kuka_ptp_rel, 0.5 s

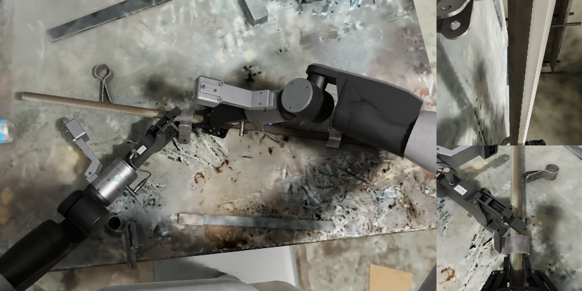R joints 69 49 -98 -99 56 17 21, 408 2 52, 17 73 -67, 97 -22 0, 20. L joints -11 53 57 -104 -130 -1 -16, 413 56 52, 67 -73 -15, 10 -11 99, 51. Camera 139 -37 873, 24 1 -97, -10 -99 -4

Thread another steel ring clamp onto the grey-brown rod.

R: PTP_REL {A1 -0.15, A2 -2.54, A3 -0.92, A4 1.78, A5 -0.56, A6 2.45, A7 -0.82}
R: GRIP(0.0)
L: PTP_REL {A1 5.46, A2 15.01, A3 -8.93, A4 -9.47, A5 -0.43, A6 1.11, A7 2.65}
L: GRIP(51.1)
